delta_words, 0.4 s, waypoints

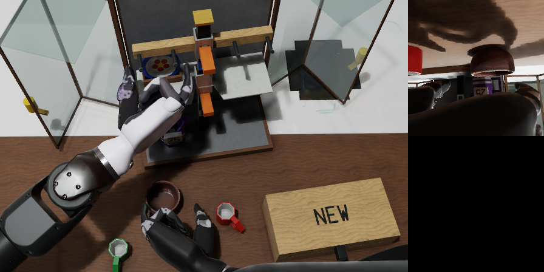R -49 807 286, 1 55 83, -100 -5 4, 77, tips -26 75 167, -27 169 168, -36 102 114, -47 103 106, -63 105 95. L -76 633 445, -15 -14 98, 98 9 16, 75, tips 14 90 156, 12 181 151, 27 113 100, 43 111 100, 65 111 101. Camera 858, 0 89 46, 100 0 0

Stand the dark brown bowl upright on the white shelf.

R left 11 down 7 tipaway 4 ccw 1 tipright 3 open 5i500500500 L right 0 open 5t500501500i500499500m500500500
